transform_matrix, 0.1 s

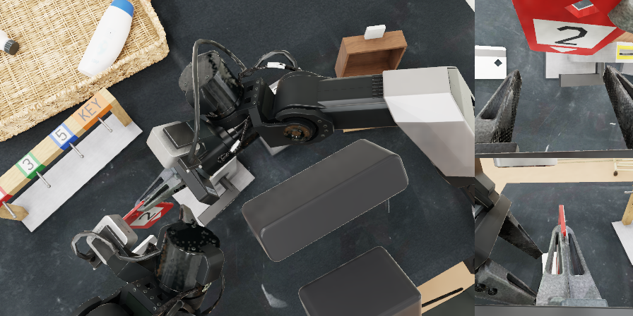R 314 147 229, -15 97 -20, 98 12 -15, 4. L 275 145 169, 58 -13 -80, 28 -90 34, 74. Camera 199 76 817, 18 -10 -98, -49 -87 0
right matrix: 0.122 0.981 -0.152 0.314 0.223 0.123 0.967 0.147 0.967 -0.151 -0.204 0.229; gripper: 0.004
left matrix: 0.764 0.276 0.583 0.275 0.422 -0.898 -0.128 0.145 0.488 0.344 -0.802 0.169; gripper: 0.074

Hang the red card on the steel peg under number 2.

right matrix: 0.126 0.980 -0.154 0.314 0.233 0.122 0.965 0.150 0.964 -0.158 -0.213 0.226; gripper: 0.000
left matrix: 0.758 0.222 0.613 0.277 0.357 -0.928 -0.105 0.150 0.546 0.298 -0.783 0.176; gripper: 0.075
